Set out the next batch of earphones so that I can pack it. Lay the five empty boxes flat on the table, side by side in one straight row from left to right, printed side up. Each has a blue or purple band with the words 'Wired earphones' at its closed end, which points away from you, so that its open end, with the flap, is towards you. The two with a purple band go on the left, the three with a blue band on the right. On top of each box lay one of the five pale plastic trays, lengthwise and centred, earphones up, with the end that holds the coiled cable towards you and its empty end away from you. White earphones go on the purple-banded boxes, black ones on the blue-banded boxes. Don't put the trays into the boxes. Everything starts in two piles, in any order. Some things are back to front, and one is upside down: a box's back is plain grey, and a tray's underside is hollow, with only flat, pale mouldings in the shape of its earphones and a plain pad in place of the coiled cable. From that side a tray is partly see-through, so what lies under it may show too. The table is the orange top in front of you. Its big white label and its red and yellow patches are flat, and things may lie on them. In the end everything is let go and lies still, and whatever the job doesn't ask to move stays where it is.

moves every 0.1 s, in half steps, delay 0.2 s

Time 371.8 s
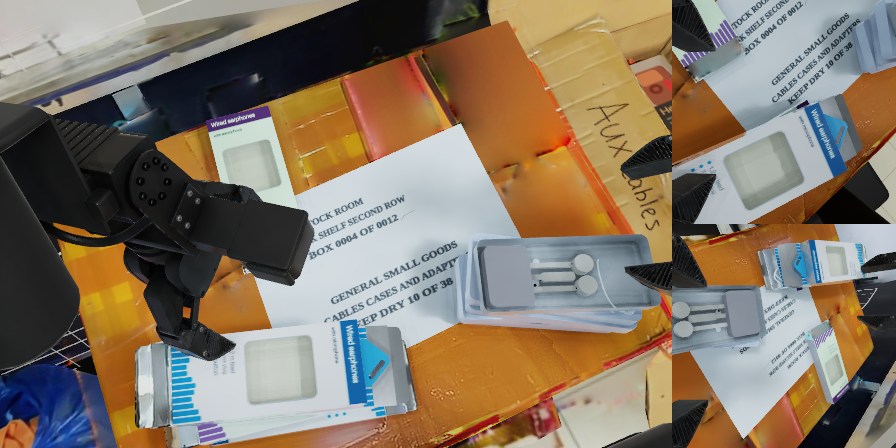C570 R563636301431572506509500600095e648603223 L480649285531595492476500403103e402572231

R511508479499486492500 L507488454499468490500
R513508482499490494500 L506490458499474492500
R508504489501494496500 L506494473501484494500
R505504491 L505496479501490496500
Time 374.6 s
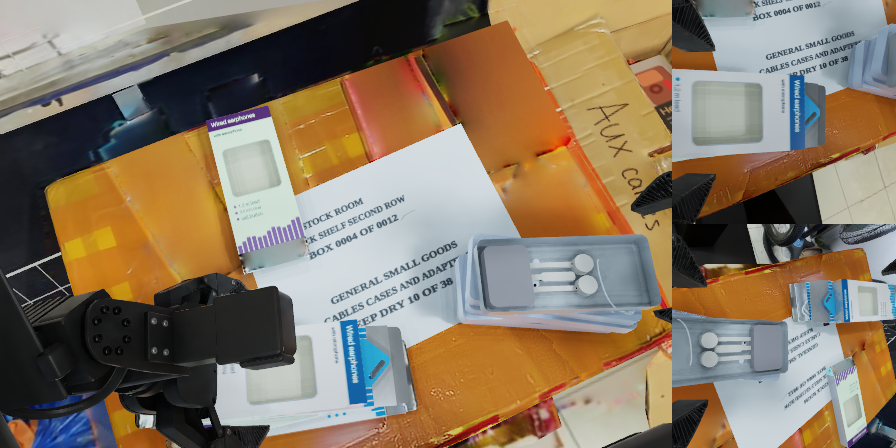C570 R567638293436577498497500600095e649600219 L484653269542591505510501401103e396577217

L499510504498498500460
L499504504498498500460
L500502502498498500460
L498502502500498500460
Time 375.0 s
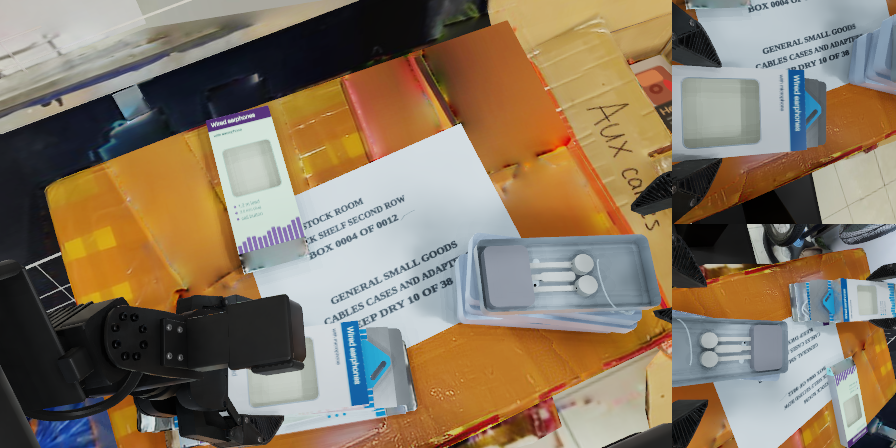C570 R567638293436577498497500600095e649600219 L485655269542590504510500400080e396578218

L498502502500498500460
hold
L498500502
L498488502
L497476504
L502464514500492500490
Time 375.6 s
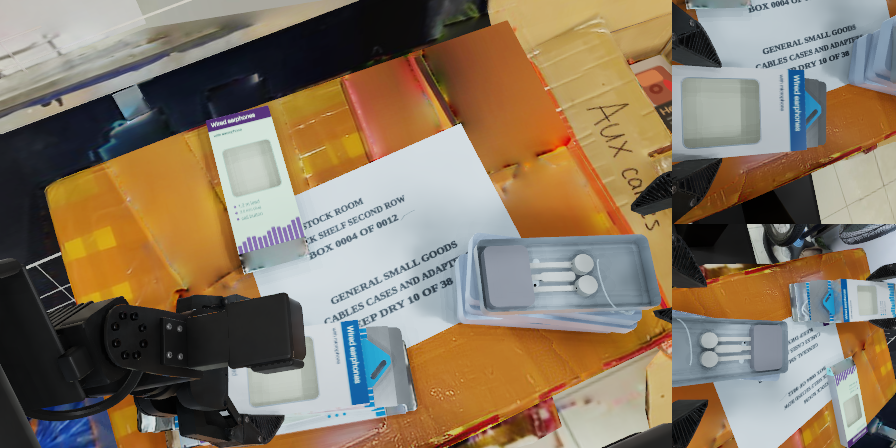C570 R567638293436577498497500600095e649600219 L485654269542591504511500401080e397578219

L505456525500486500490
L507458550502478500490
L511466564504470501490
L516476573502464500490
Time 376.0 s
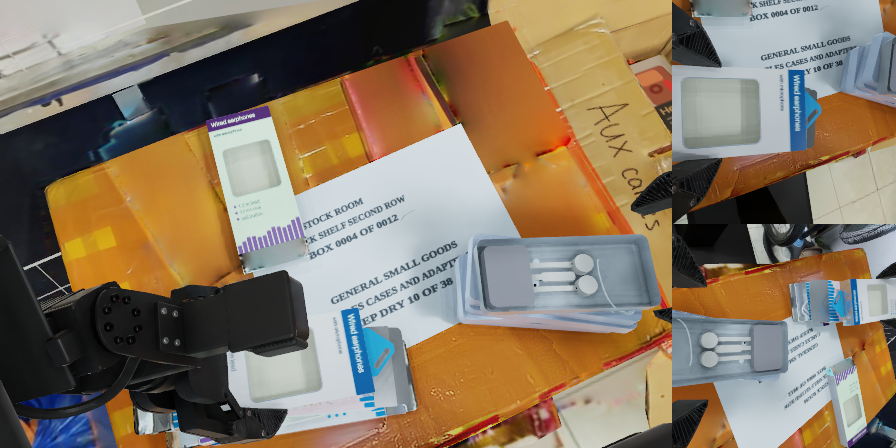C570 R567638293436577498497500600095e649600219 L486647272542591507520499402080e398575223

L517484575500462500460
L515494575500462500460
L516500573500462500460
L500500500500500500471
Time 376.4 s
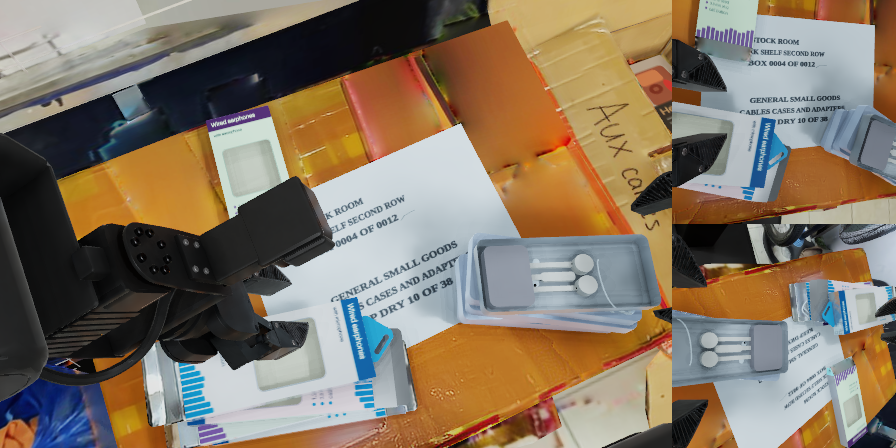C570 R567638293436577498497500600095e649600219 L489643287537591519545501411029e402573233

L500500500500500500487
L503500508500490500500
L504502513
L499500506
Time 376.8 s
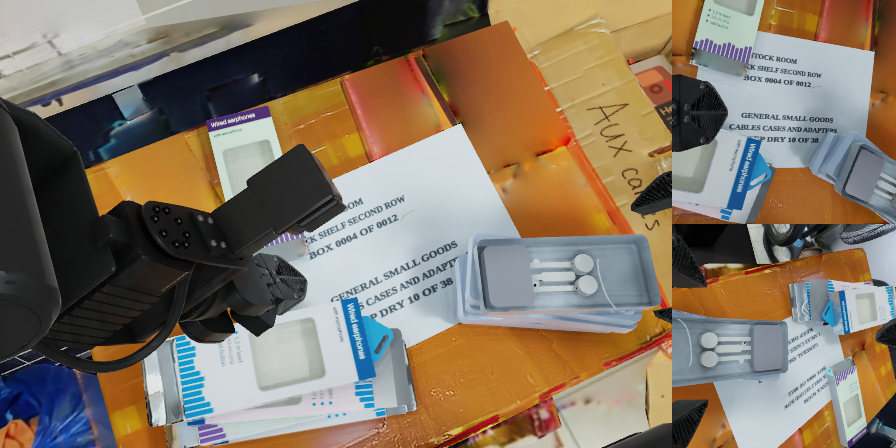C570 R567638293436577498497500600095e649600219 L491644289536591522550501414000e404573237

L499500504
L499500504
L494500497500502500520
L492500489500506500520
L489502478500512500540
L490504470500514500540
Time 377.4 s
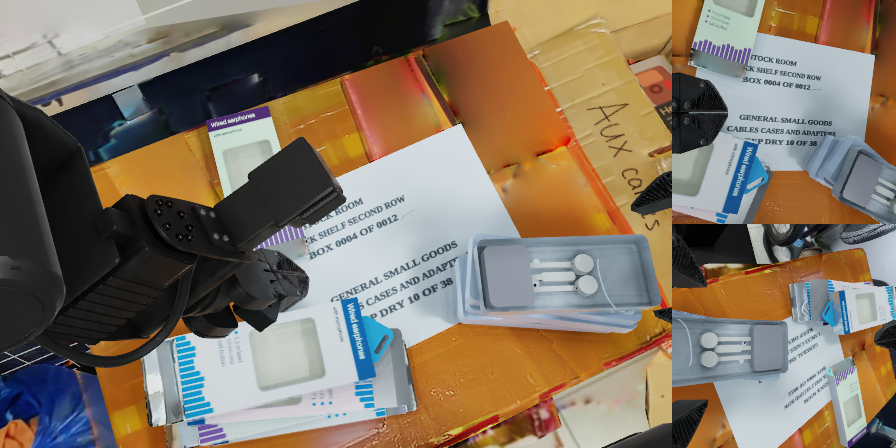C570 R567638293436577498497500600095e649600219 L490644289536591521549501413013e404573236

L488504468500514500540
L488502468498514500540
L488502470498514500540
L488504472500514498540e485496465
